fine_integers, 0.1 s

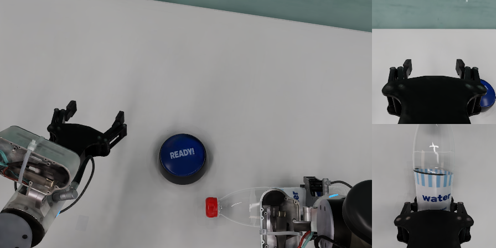R 461 -163 37, 31 2 -95, 95 8 32, 55. L 538 175 155, 88 -19 -44, -18 -98 6, 69. Camera 252 11 820, 39 4 -92, 9 -100 -1
46113,-16275,3704,19618,21390,3435,5474,53848,17485,15521,25480,-1833,15695,6891

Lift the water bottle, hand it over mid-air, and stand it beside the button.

45963,-16100,3535,19600,21455,3369,3798,53839,17718,15632,25473,-1834,15683,6957
